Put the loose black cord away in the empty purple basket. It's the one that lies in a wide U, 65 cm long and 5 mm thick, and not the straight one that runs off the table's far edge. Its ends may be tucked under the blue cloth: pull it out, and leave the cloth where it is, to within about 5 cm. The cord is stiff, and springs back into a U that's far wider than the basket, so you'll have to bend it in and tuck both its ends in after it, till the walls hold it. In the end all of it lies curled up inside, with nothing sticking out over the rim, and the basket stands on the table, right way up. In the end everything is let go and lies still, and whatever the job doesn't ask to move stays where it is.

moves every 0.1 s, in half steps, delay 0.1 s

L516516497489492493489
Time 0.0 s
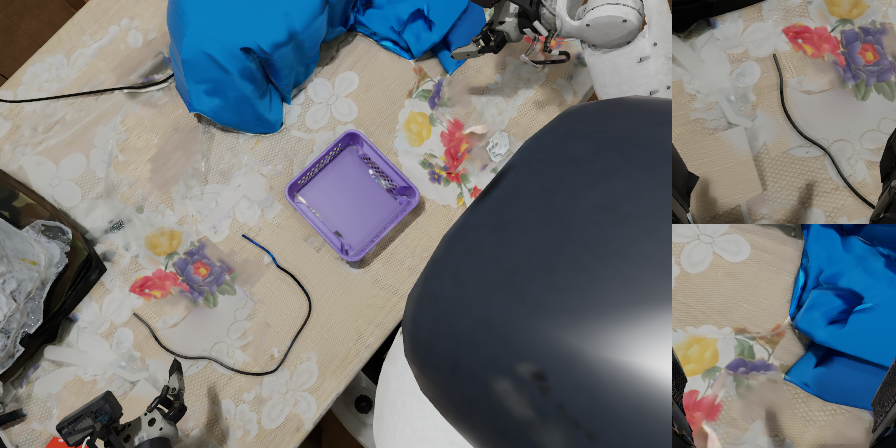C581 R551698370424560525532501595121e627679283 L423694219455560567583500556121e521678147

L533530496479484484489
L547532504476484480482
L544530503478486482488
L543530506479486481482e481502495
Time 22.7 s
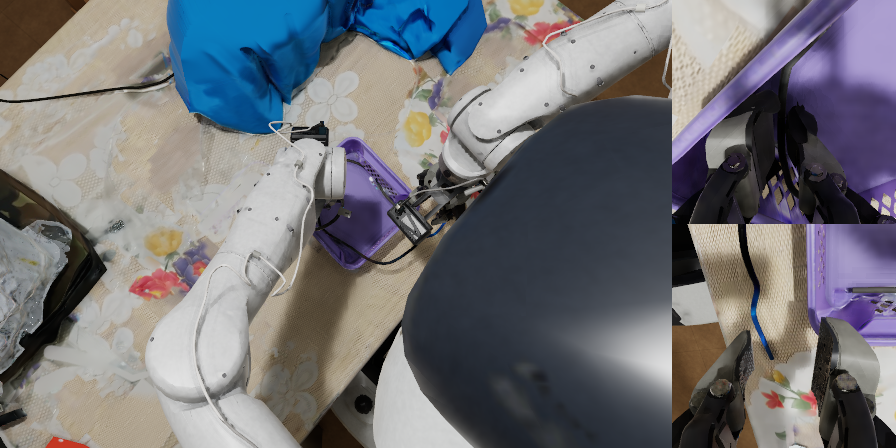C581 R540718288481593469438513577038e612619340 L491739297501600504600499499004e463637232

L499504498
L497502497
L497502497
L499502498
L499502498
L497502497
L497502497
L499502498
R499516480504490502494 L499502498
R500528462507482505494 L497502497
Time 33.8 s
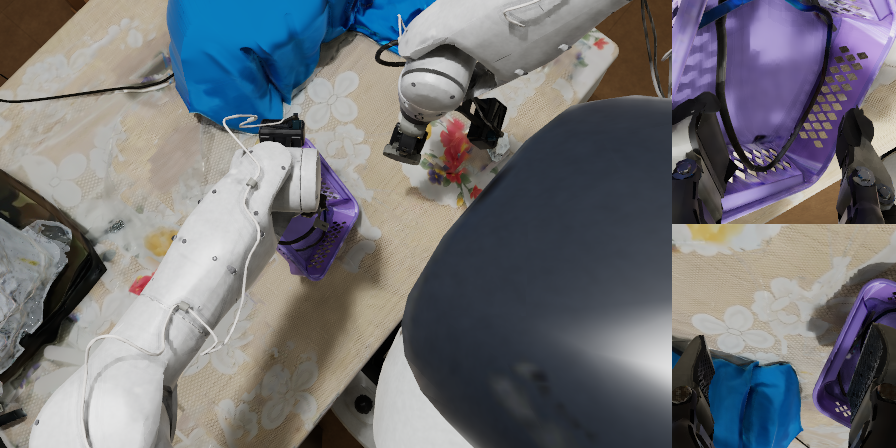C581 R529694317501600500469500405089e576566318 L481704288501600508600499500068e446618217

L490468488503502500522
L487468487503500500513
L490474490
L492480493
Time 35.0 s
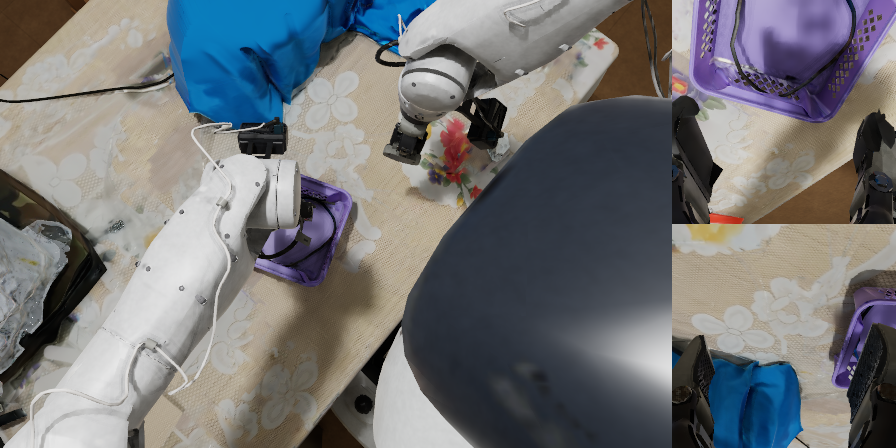C581 R529694317501600499469500405089e576566318 L477695284500599510600500499090e443611210

hold
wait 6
L521516488499508506484
L541532475496518511484
L555540466493522513490
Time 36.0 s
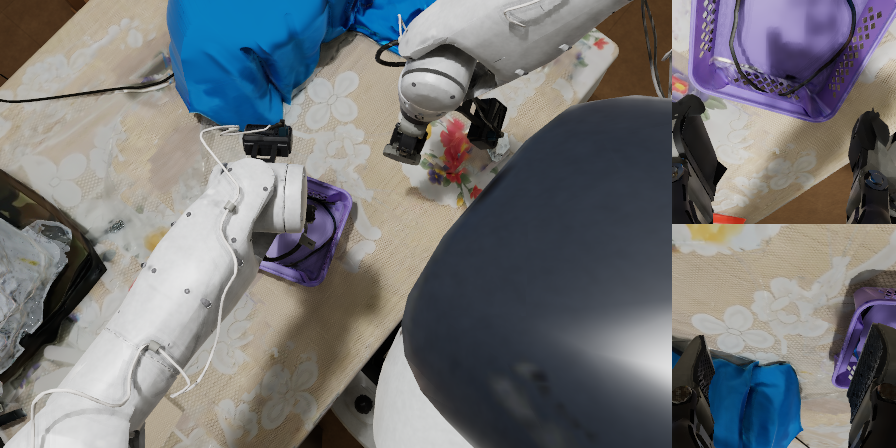C581 R529694317501600499469500405089e576566318 L480697282497599510600504494076e444611212

L553542467494522515482
L555542469496522514483
L552542469496522514490
L549544468496522514483
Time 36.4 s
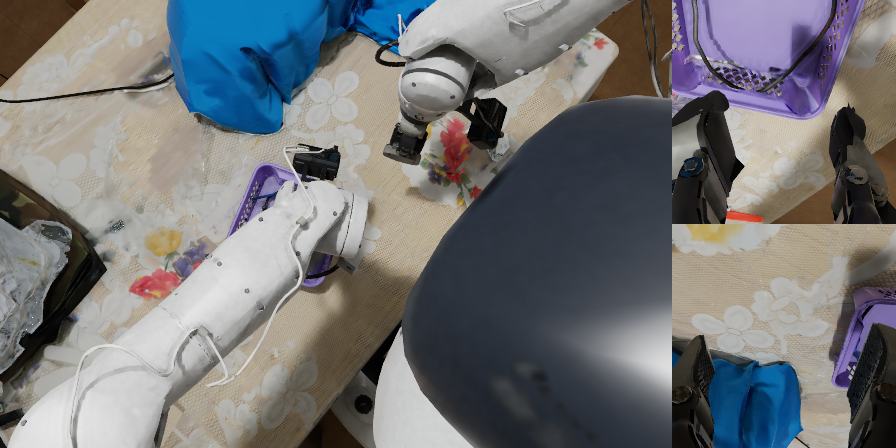C581 R529694317501600499469500405089e576566318 L491705276488599508597514479058e448612219

L544544472497520513484
L538540477498516510491
L527528483498512507500
L512528490498506504500
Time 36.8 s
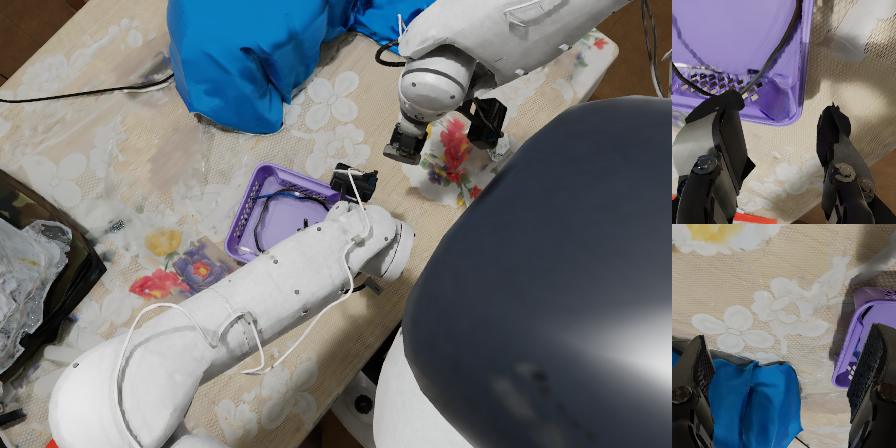C581 R529694317501600499469500405089e576566318 L498712271481598508592520468043e452614225

L502530496
L499528498
L498522501501502502500
L498518501
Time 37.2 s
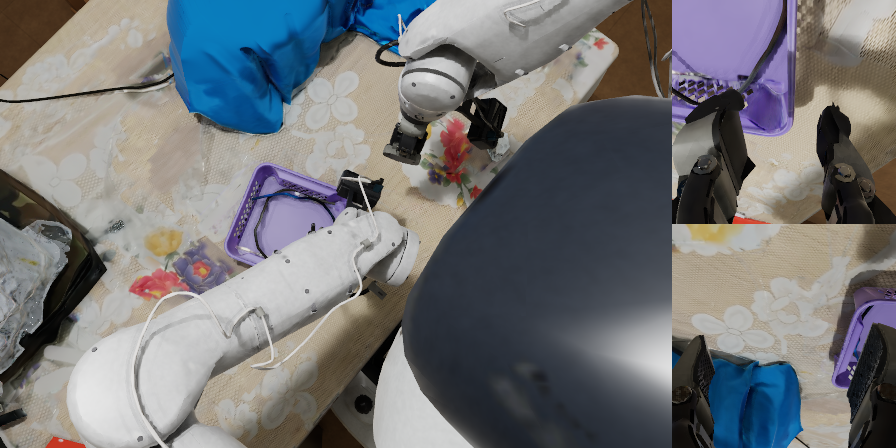C581 R529694317501600499469500405089e576566318 L498717271481598509592521466043e454616227

L500516500
L500514500
L500514500
L498516501
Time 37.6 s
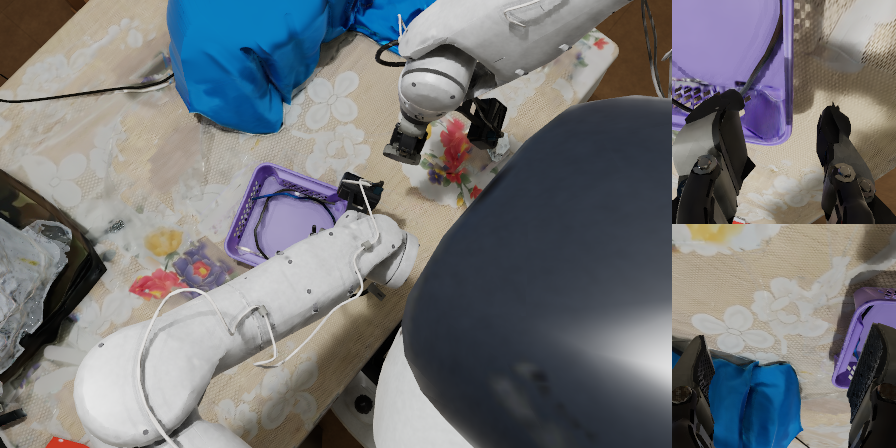C581 R529694317501600499469500405089e576566318 L498719271481598509592521466043e454618227

L498512501
L500506500
hold
hold
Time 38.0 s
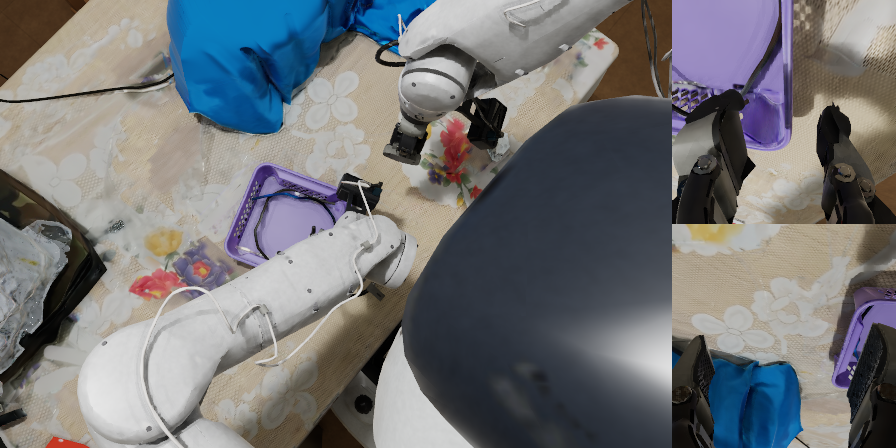C581 R529694317501600499469500405089e576566318 L498721271480598509592522466043e454619228

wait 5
L497514503500502503492
L496526501500502503492
L497528500498500501495
L497516500
L498512501500500500495
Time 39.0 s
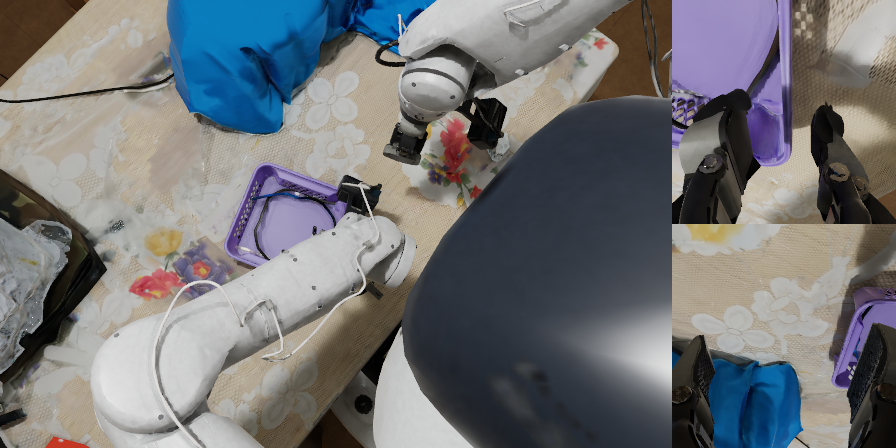C581 R529694317501600499469500405089e576566318 L497725271479597509591523466035e456621229

L498512501500500500495
L499514498
L499512498
L499512498
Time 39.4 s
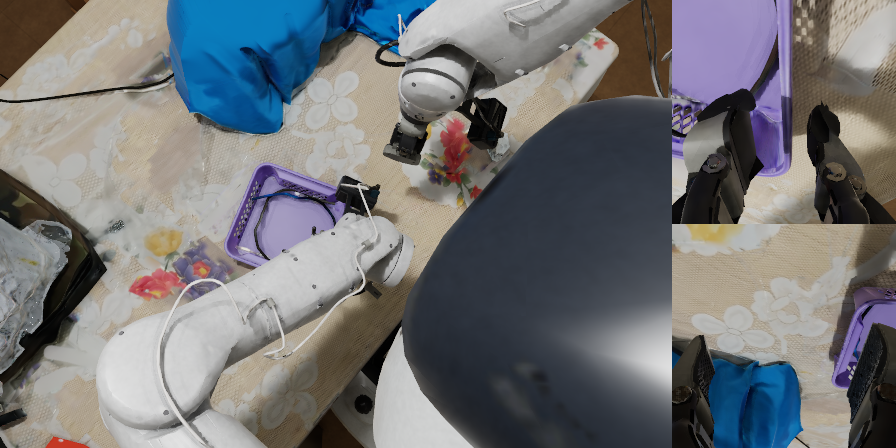C581 R529694317501600499469500405089e576566318 L497728271479597509591523466031e456623229

L498512501
L498512501
L500506500498502501470
L502502499498502501470
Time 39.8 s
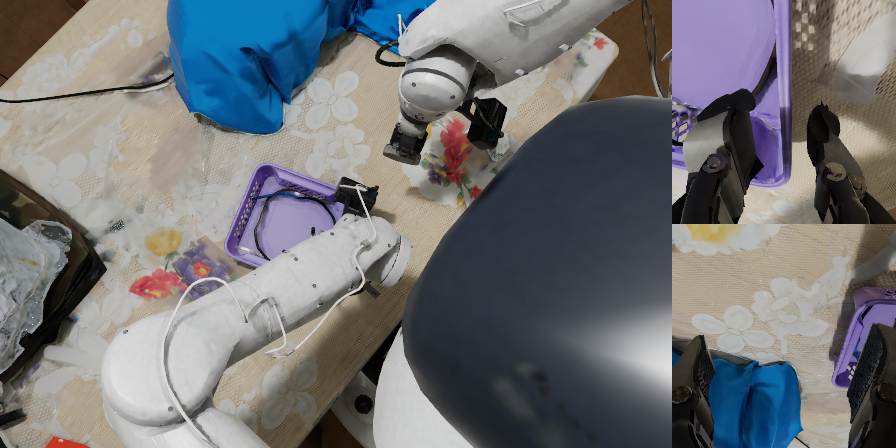C581 R529694317501600499469500405089e576566318 L497730271479597509591523466017e456624229

L502500499500500500484e496506495
Le495506494
hold
hold
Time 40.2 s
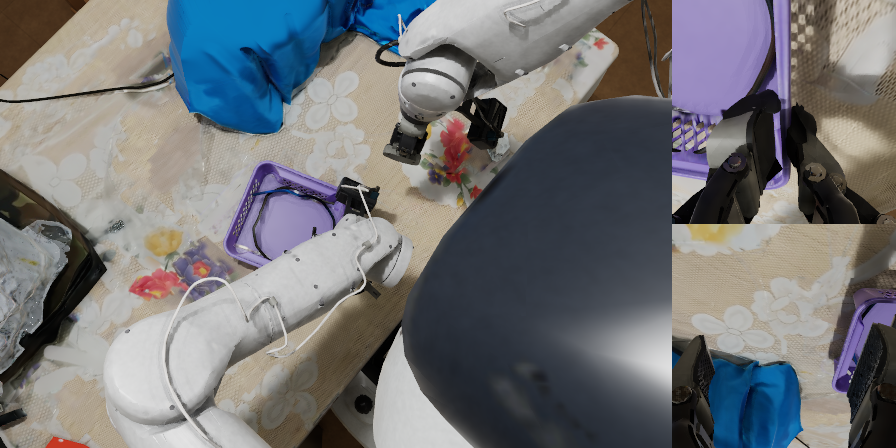C581 R529694317501600499469500405089e576566318 L497730271478597509591523465003e457625229

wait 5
L514496504500508500498
L526494507500514500498
L544494513500524500498
L554498516500528500498
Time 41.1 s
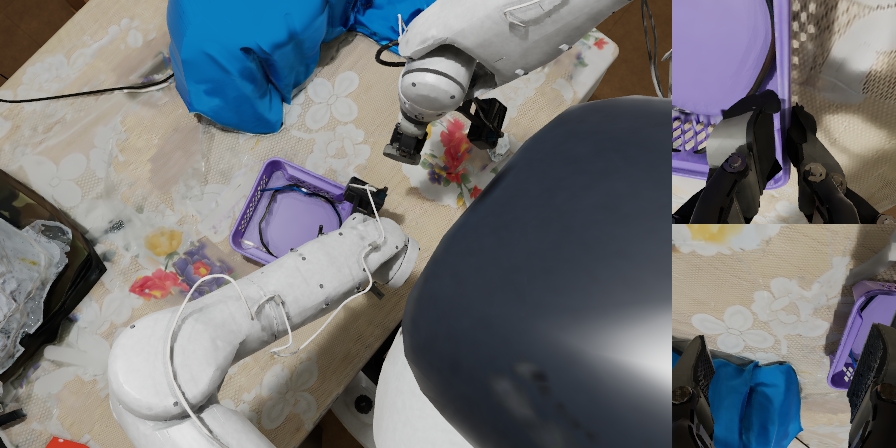C581 R529694317501600499469500405089e576566318 L502729272480597510587523457003e459625232

L556500519500528500498
L552500520501528502498
L549500519501528502498
L549502519500528500498e527518517
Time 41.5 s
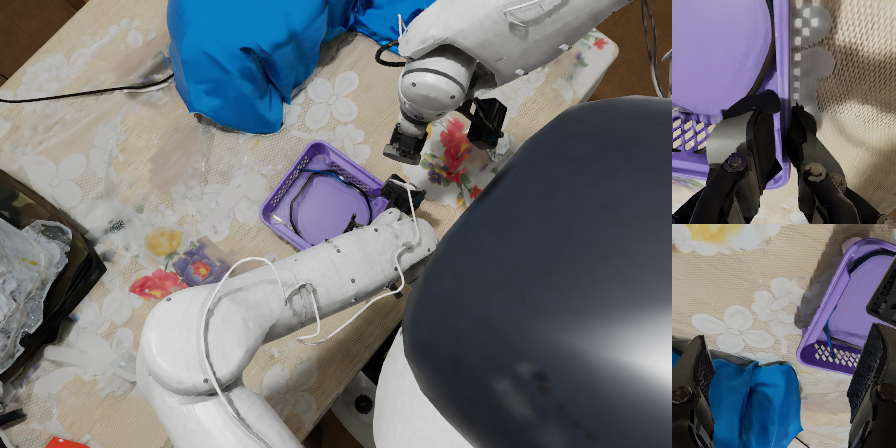C581 R529694317501600499469500405089e576566318 L514729276483597514576522440003e465625237

L537504517501522502498e518524509
L532506510500514500498
L517504505500508500528
L504502505500502500528
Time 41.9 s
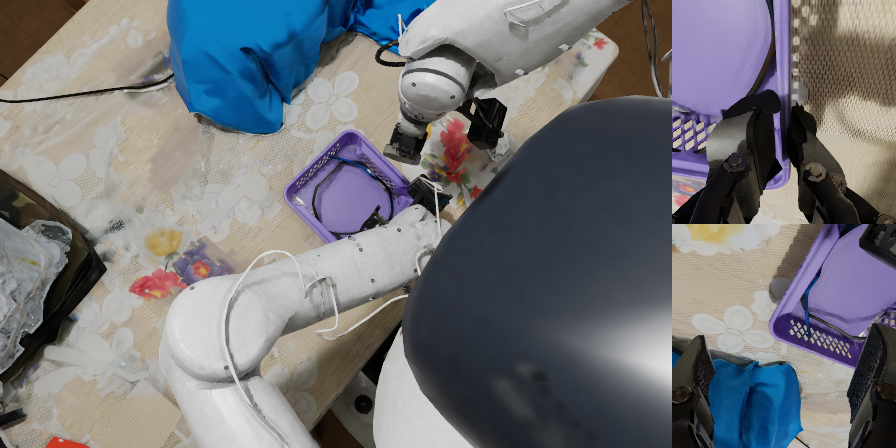C581 R529694317501600499469500405089e576566318 L519730278484597517568523431010e468627239

L498502501500500500520
hold
hold
hold
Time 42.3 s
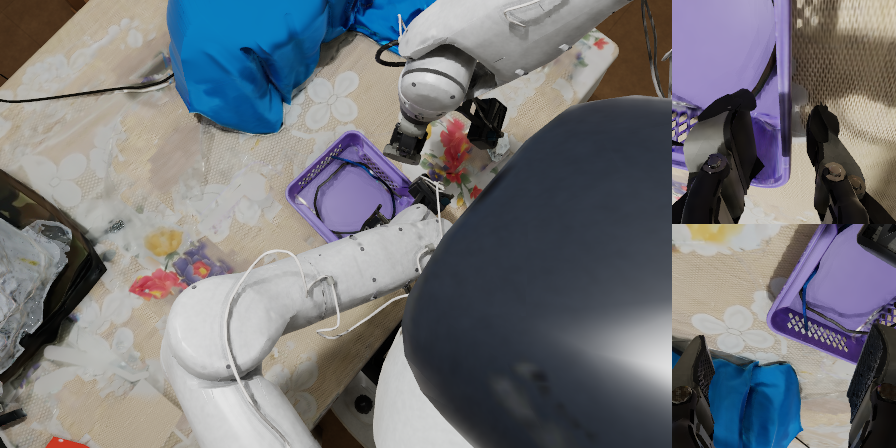C581 R529694317501600499469500405089e576566318 L519730278484597517568523431030e468626239

hold
L502480496
L502460490
L489446480499500498500
L476442470497500497500e455470470
L459442461496500495500e441466455
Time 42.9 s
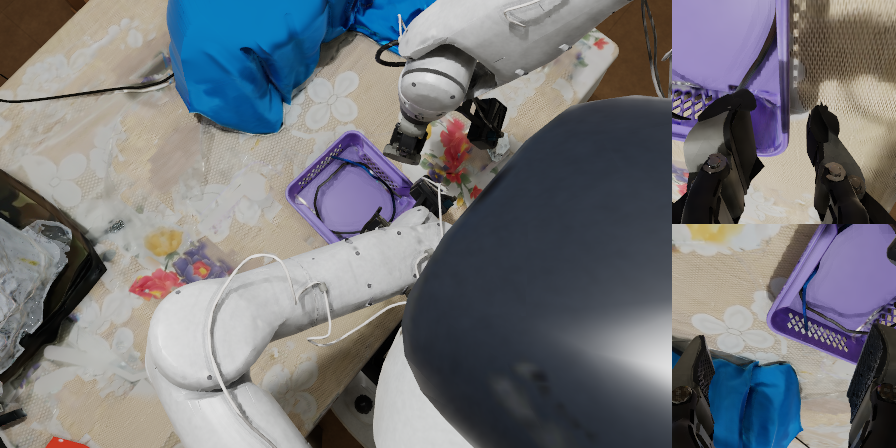C581 R529694317501600499469500405089e576566318 L517721274485598515569522431030e463622235

L452444456495500494500
L443452461495496494500
L443460471498494494500
L446466477498492494500
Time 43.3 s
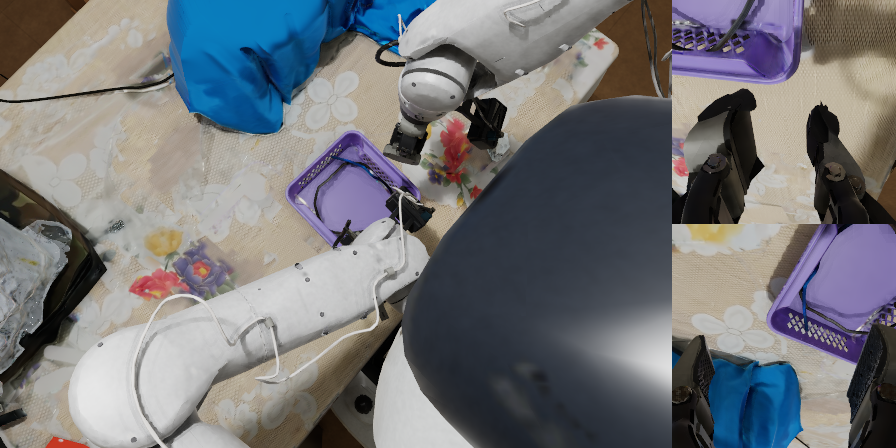C581 R529694317501600499469500405089e576566318 L506711266489599512571516432030e452615224

L445468480499492493505
L439468482499490493505
L438470481499490493500
L439470482499490493500
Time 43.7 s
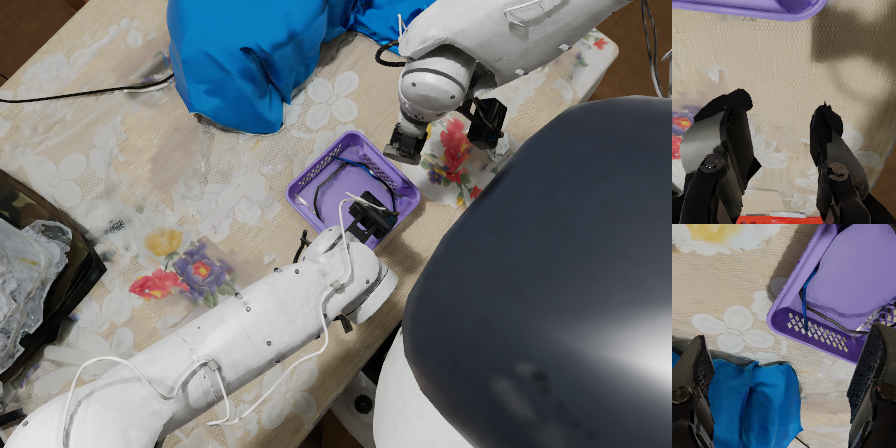C581 R529694317501600499469500405089e576566318 L494705262494599510576511436035e443610210

L438470481499488493500
L443470484501490494500
L464480490500494497500
L472484494500496497506
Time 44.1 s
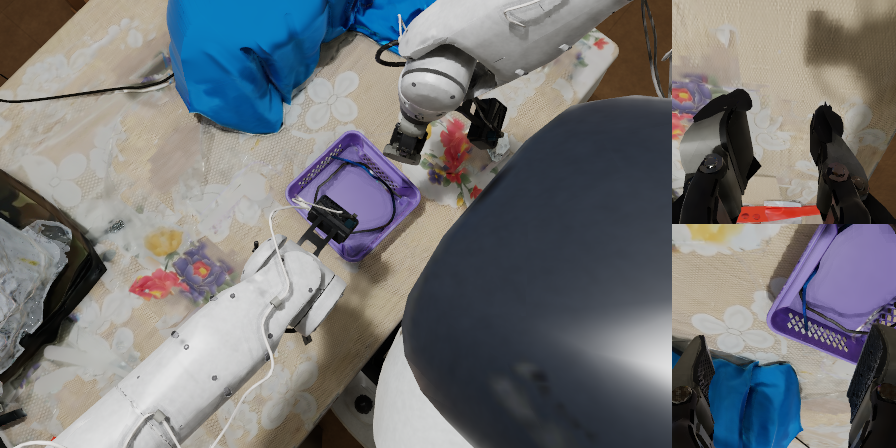C581 R529694317501600499469500405089e576566318 L484700258497600508581507441035e439607198

L472484491499496496506
L470484491500494497500
L475486494
L481490495500496497500
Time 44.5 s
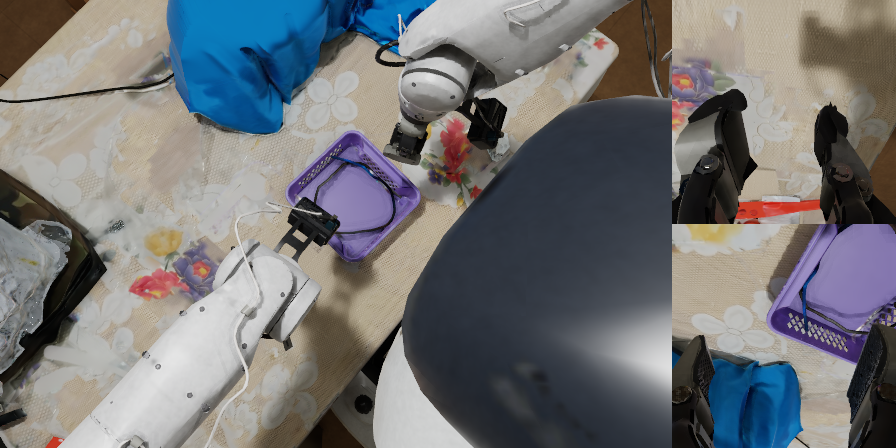C581 R529694317501600499469500405089e576566318 L479698256499600508582505443040e438606192

L483492495
L485492497
L487492500
L489492499500498500500
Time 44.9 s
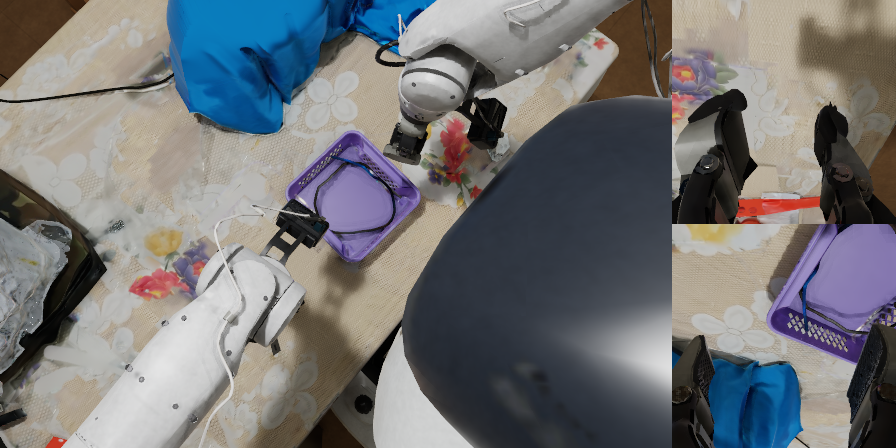C581 R529694317501600499469500405089e576566318 L476697255501600508583504444040e437605188

L487494497499496498500
L487494497
L490496500e502488496
L496496501e502488499
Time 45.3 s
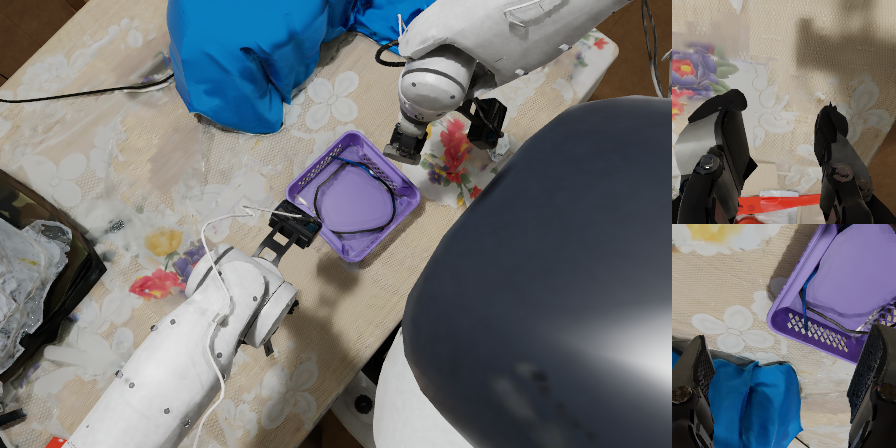C581 R529694317501600499469500405089e576566318 L475696255502600508584503446040e437605187

hold
hold
hold
hold
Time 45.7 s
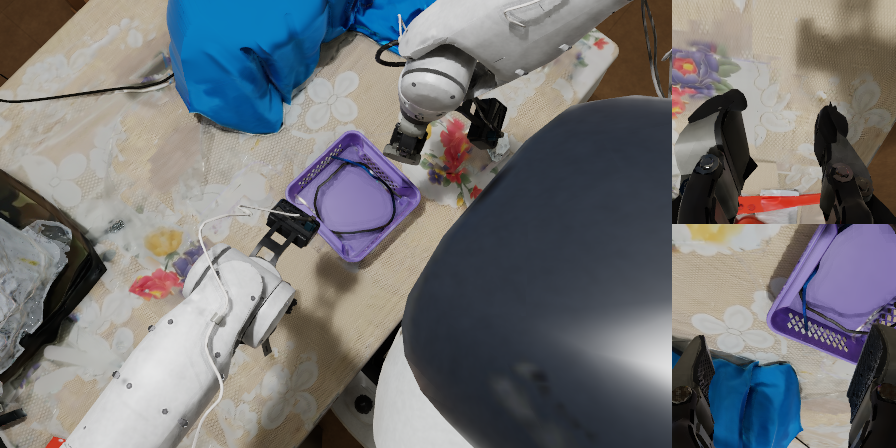C581 R529694317501600499469500405089e576566318 L474696255501600508584503446040e437604187

hold
hold
hold
hold
